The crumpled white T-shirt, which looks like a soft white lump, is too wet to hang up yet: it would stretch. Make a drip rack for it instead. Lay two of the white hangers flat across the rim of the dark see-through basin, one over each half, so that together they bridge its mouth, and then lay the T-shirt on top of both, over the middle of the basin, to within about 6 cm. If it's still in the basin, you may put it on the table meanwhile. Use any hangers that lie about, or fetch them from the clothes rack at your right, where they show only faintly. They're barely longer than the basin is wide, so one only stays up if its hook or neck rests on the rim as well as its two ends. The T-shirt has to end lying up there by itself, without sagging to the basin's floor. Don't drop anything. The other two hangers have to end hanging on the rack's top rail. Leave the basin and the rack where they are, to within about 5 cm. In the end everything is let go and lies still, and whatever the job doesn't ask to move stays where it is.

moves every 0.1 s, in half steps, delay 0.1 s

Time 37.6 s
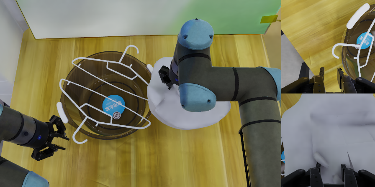C568 R528700331500600499584500445037 L440709291534594502541483590028

R400446515
R391458516
R380478518
R378490519
R374500520500500500464
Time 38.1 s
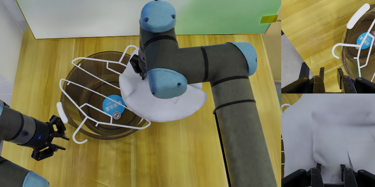C568 R502690335500600499584500445034 L440709291534594502541484590028

R374500520500500500466
R371502520500500500466
R372502518500500500466
R375508519
R378512519
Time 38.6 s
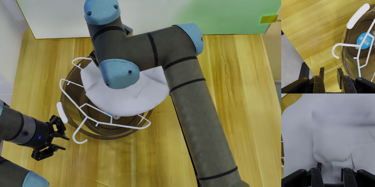C568 R476689340500600500584500445034 L440709291534594502541483590028

R403540515
R425560511
R461582505
R478590502
R496584498
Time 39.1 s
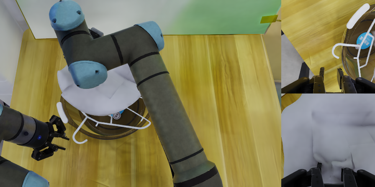C568 R457704343500600500584500445034 L440709291534594502541483590028

R499564498
R500548500
R500540500
R500530500500500500526
R500528497500500500526
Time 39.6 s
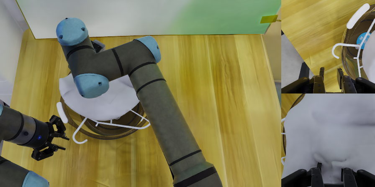C568 R457716343500600500584500445034 L440709291534594502541483590028

R500516497500500500526
R500506497500500500520
R500498500500500500507
hold
hold
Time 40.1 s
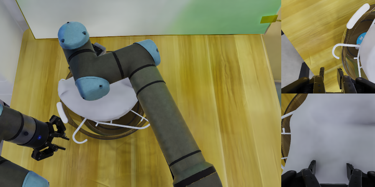C568 R457718343500600500584500445060 L440709291534594502541483590028

hold
hold
hold
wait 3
R500482500
R500464500
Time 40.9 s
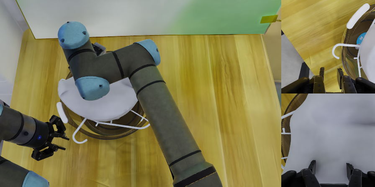C568 R457717343500600500584500445060 L440709291534594502541483590028

R500442500
R500432500
R500418500
R500414500
R504426502
